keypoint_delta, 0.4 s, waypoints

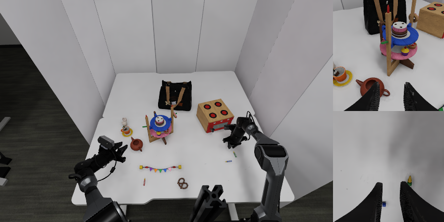R 381 903 541, -7 100 -6, 99 8 13, 20. L -228 707 432, 46 44 77, 86 1 -51, 27. Camera 961, -1 73 68, 100 2 0

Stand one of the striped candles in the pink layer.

R517510493526503485517496484 L500498500504502497496502502
